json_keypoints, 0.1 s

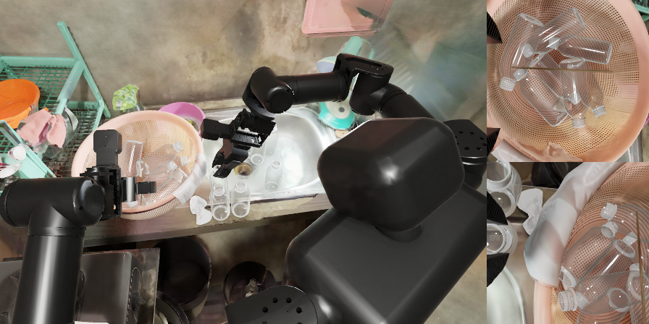R 467 23 161, 24 40 -88, 87 -50 0, 28. L 491 263 274, 46 -32 -83, -58 -82 -1, 80. Camera -4 316 972, 45 -38 -81, -63 -78 2
{"right": {"points": [438.2, -25.8, 267.2, 445.6, 34.7, 161.0, 487.5, 10.6, 161.2]}, "left": {"points": [436.1, 300.9, 373.6, 462.0, 222.0, 273.5, 519.7, 304.1, 274.0]}}

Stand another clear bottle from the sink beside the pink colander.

{"right": {"points": [438.1, -25.9, 266.9, 439.2, 38.3, 160.8, 493.5, 7.1, 161.0]}, "left": {"points": [436.2, 301.0, 373.7, 462.1, 222.3, 273.6, 519.7, 303.9, 274.1]}}
